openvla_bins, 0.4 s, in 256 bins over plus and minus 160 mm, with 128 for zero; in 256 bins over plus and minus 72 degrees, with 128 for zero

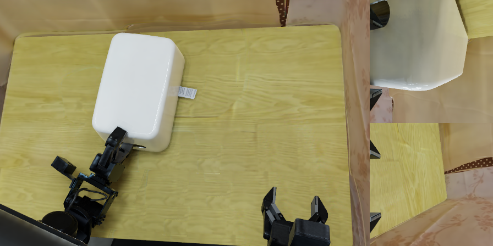R 212 145 632, 26 -65 71, 96 19 -18, 72. L -146 27 826, 46 -87 19, -10 -26 -96, 80. Camera 871, -15 -23 -96

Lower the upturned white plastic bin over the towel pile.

128 128 128 128 128 128 172 110 160 118 128 128 128 194
